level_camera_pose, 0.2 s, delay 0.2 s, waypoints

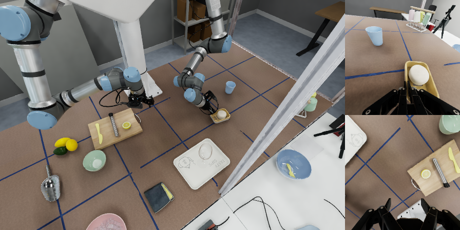R -192 856 742, 3 98 18, -99 0 14, 88. L 303 1034 844, 65 74 15, 37 -13 -92, 8. Camera 1074, -1 79 62, 100 1 0
R452714436503598518401500514088 L576759461565574515537487408008

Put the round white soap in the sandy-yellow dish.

R452714435503598519401500514088 L576761461566574514535487407000
